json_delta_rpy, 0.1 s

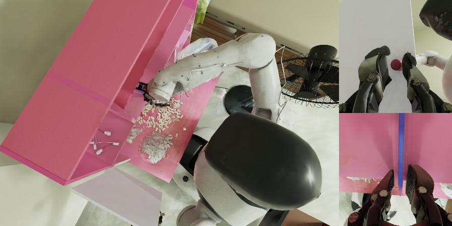R 485 -42 395, 39 12 -91, 30 -95 0, 18. L 158 303 560, 27 -48 83, -85 -53 -3, 17. Camera 250 79 1233, 11 -13 -99, -78 -62 0

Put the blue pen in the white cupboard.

{"right": {"position": {"x": -0.3, "y": 0.2, "z": -1.3}, "grip": 0.12}, "left": {"grip": 0.13}}
